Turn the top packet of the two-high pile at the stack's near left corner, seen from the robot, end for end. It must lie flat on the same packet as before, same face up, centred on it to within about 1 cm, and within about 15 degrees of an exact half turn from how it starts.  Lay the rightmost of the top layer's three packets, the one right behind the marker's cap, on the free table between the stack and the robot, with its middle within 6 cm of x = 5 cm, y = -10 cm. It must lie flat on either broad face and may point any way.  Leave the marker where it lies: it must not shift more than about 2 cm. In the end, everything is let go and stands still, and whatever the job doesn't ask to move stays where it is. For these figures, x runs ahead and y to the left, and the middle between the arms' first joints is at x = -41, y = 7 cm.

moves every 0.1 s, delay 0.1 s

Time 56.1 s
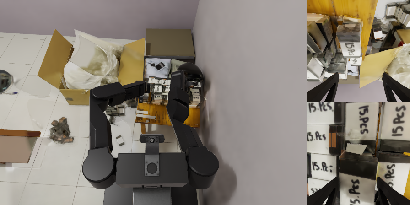C560 R558785446528595515500516401059e540733371 L481778441500591540400500502069e433696379

R513501498
R512501499
R511500499500501499474
R507500499500501499474
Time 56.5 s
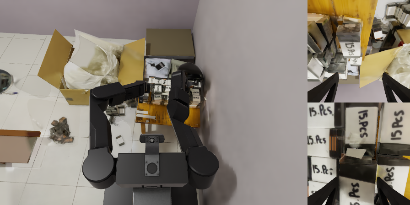C560 R560785445529595515499516401055e541733371 L481778441500591540400500502069e433696379

R503500499500501499484
R500502499500500500484
R500501500500500500484
R500489500506500500490
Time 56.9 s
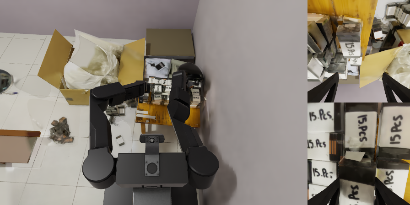C560 R561785445529594515499516401050e541735370 L481778441500591540400500502069e433696379

R500476501512500500490
R500467500518501496490
R489462501522500498490
R491471503515500498490
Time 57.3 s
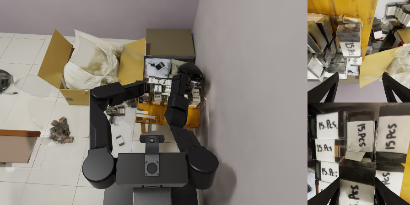C560 R563779444529592528498530405050e539743365 L481778441500591540400500502069e433696379

R496484502507500499490
R496491503
R497493503e493497501
R497494503e493497501
